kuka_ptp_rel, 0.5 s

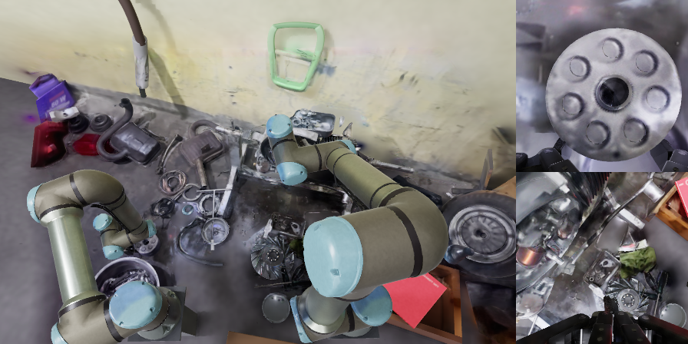R joints 102 -83 118 -127 -100 -99, 452 -129 589, 6 -17 -98, -93 -36 1, 0. L joints 116 -4 99 -181 -99 -63, 378 604 26, 0 -17 -99, -100 -2 1, 81. Camera -114 -8 1547, 52 -1 -85, -1 -100 0

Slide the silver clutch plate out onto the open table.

R: PTP_REL {A1 14.22, A2 11.39, A3 1.84, A4 -7.95, A5 -7.52, A6 -14.74}
R: GRIP(0.0)
L: GRIP(80.2)
